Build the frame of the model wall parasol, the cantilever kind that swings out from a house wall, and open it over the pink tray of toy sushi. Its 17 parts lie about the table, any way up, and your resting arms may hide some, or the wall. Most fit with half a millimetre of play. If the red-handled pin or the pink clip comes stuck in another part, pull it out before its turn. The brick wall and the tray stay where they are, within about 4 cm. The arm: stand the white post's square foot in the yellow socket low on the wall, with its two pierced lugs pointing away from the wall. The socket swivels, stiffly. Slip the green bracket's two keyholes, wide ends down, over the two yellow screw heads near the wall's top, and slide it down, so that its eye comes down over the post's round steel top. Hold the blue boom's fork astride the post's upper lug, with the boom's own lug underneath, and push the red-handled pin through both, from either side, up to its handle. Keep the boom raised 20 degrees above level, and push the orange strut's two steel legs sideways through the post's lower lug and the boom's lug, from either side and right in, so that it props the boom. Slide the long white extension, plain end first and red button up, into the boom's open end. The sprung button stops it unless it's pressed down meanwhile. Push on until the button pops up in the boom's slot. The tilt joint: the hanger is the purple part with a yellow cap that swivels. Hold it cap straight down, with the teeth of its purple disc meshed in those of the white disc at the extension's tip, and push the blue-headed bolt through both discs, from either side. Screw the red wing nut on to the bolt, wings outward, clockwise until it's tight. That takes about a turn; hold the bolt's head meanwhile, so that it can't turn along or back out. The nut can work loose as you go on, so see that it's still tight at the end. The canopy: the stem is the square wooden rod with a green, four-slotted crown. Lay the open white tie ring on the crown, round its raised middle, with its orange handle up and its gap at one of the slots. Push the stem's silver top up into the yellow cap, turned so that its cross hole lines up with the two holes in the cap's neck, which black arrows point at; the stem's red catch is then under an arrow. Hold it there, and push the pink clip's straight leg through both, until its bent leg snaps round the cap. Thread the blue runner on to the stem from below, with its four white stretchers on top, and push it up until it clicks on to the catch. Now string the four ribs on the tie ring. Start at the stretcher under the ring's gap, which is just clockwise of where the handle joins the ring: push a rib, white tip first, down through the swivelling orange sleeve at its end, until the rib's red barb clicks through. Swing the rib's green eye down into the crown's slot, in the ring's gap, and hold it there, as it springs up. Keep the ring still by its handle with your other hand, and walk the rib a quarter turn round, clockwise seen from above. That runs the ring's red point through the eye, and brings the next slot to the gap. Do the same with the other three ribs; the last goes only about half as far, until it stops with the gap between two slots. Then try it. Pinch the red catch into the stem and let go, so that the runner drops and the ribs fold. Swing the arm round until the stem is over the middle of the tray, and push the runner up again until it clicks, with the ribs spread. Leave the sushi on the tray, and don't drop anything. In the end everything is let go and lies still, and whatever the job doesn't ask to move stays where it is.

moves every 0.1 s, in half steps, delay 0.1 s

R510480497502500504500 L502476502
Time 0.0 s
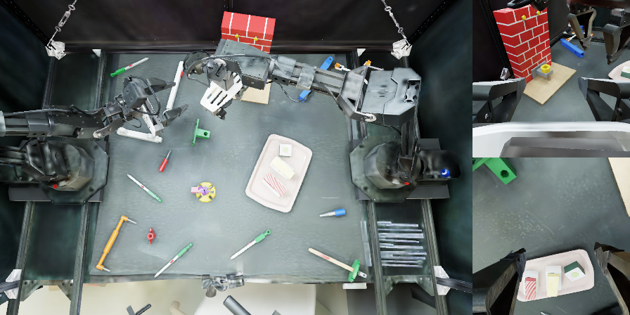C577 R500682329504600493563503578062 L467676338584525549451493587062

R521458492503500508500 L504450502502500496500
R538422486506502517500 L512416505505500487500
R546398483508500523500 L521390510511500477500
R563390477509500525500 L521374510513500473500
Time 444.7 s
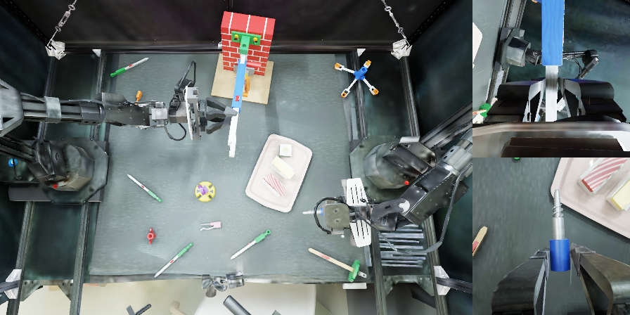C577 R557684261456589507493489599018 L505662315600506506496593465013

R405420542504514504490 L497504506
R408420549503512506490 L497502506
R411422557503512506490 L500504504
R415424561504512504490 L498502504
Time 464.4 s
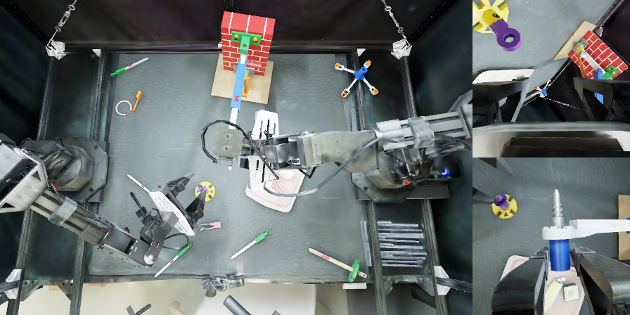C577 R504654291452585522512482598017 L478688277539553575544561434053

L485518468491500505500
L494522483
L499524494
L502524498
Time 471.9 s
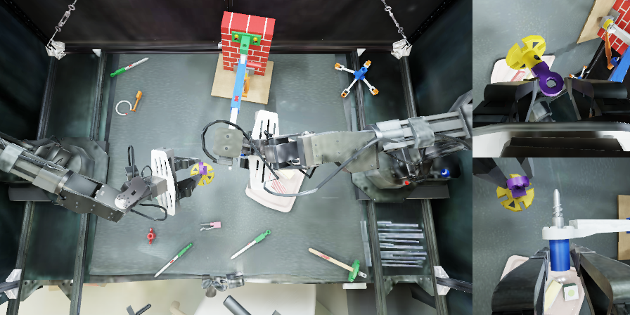C577 R504654291452585522512482598018 L481670287558569544501553415029

L501420530504538482490
L501428528508532483490
L504432523510526483490
L513458513507516489490
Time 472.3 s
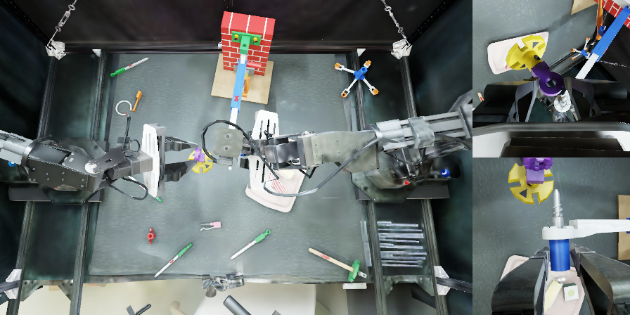C577 R504654291452585522512482598018 L481657292572561533488557419029

L519480508503506492490
L522492504
L522494500
L524490503
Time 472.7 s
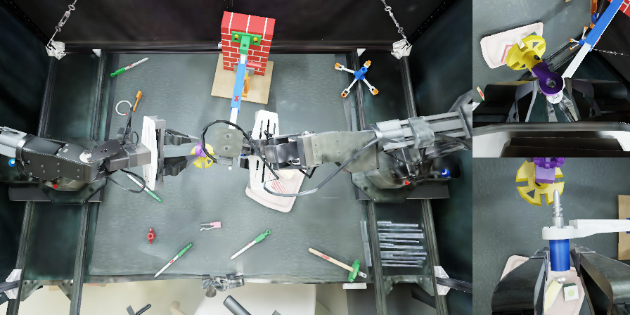C577 R504654291452585522512482598018 L483656293574559531487559420029

L526490501
L522490500
L516490498
L510490499
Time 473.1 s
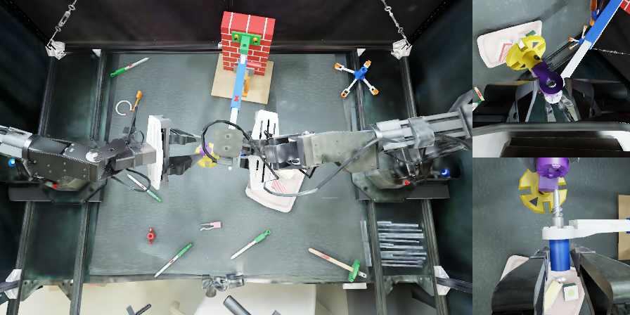C577 R504654291452585522512482598018 L485655294574559532487559420029

L508490499
L508490499
L508490499
L508490499
L510490499
L508490499
L508490499
L508492499
L508490499
L508490499
L508490499
L508492497
L508492499
L510490499
L510490497
L508492499
L508490499
L510490499
L510490499
L508490499
L508490499
L510490499
L510490499
L514488498501498494490
L521486496501494494490
L523484492501492494490
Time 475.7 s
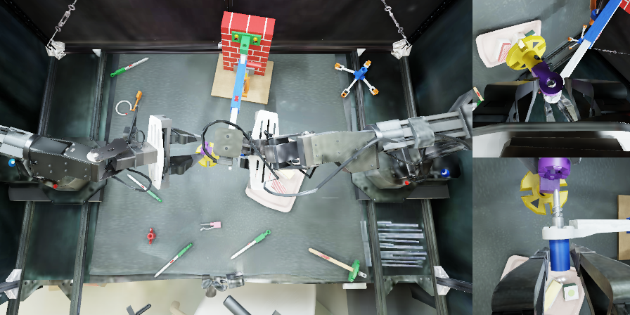C577 R504654291452585522512482598018 L486655294574558533489559420029

L521484490501494494490
L517486488
L513488489
L507492493
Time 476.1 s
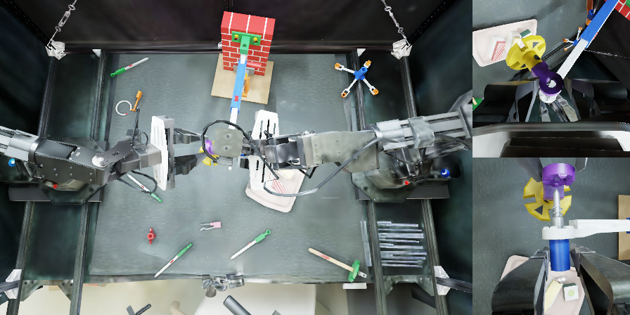C577 R504654291452585522512482598018 L487655294574557536493559420029

L504496496498500498490
L502500500
hold
hold
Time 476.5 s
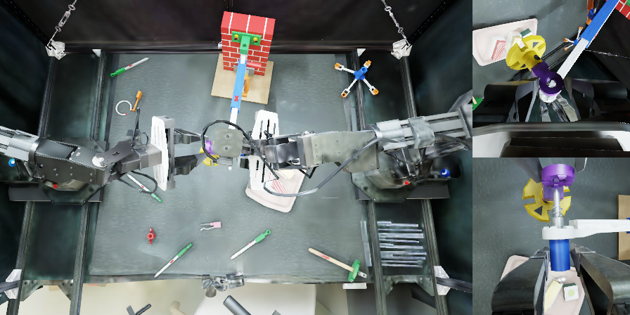C577 R504654291452585522512482598018 L488655294574558535493559419029

L502496500
L502496502
L502496500
hold
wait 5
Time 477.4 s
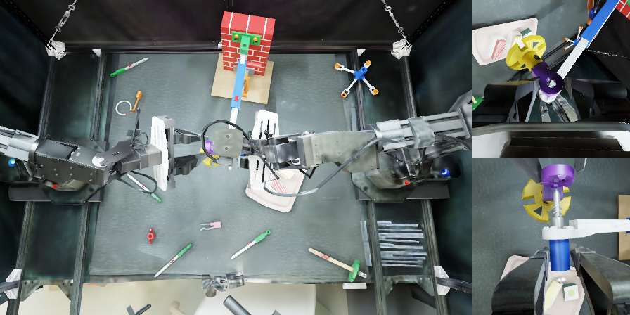C577 R504654291452585522512482598017 L488655294574557535493558419029

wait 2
L505498494
L507500489500500502490
L507500487
L507498487
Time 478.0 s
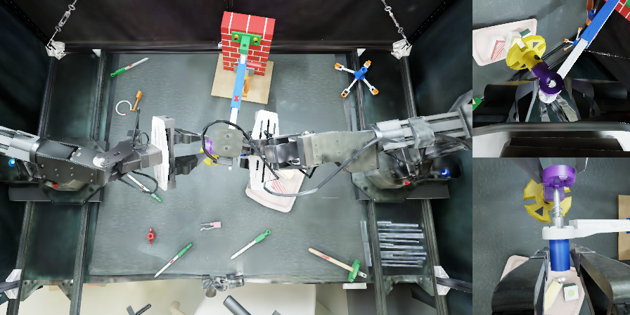C577 R504654291452585522512482598017 L488655294573558536494559419029

L505498487
L509496493
L512496497498500500490
L514498498
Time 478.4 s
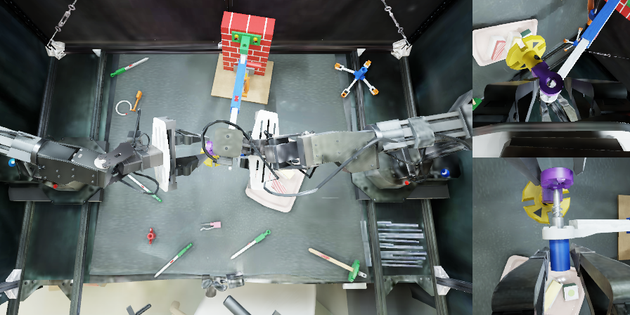C577 R504654291452585522512482598017 L488655294573558536493558419029

L515496496
L514498498
L514498499
L516496500
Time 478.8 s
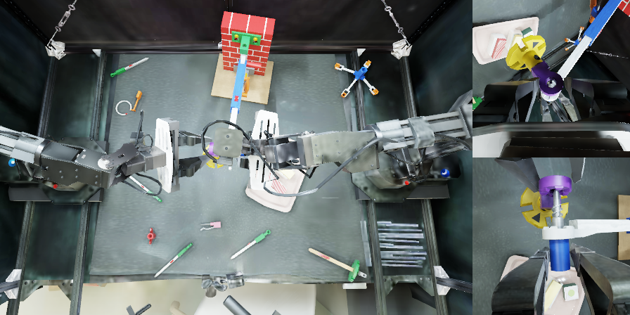C577 R504654291452585522512482598017 L490655293573558535493558419029

L518496500
L521496496
L522496498
L523498496
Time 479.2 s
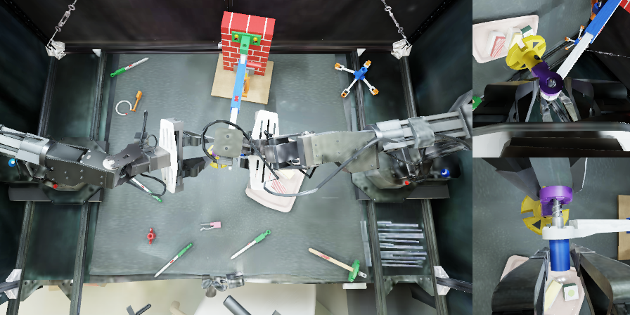C577 R504654291452585522512482598017 L492655293573558535493558419029

L522496498
L520496498
L520492498
L520494498
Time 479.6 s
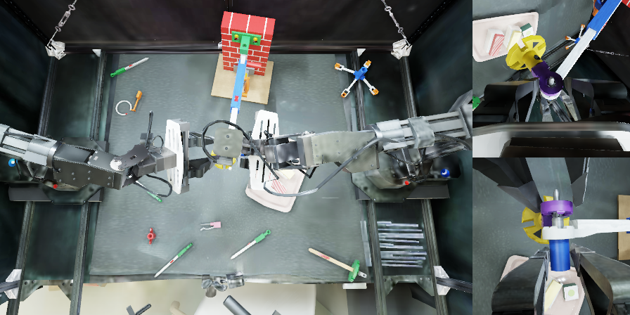C577 R504654291452585522512482598017 L495655293573558536493558419029

L521496496
L521494496
L523494496
L516494498
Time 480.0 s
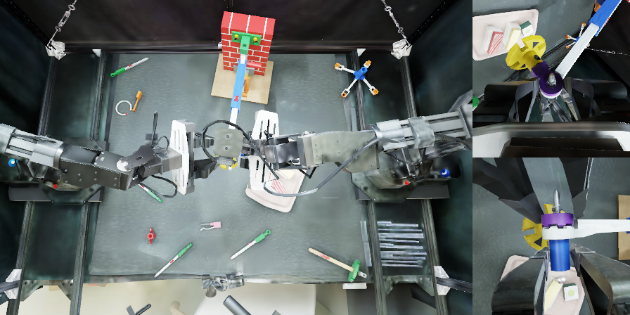C577 R504654291452585522512482598017 L498655292573559536493558419029

L510492497
L500500500
L500500500500500500490
L498500500
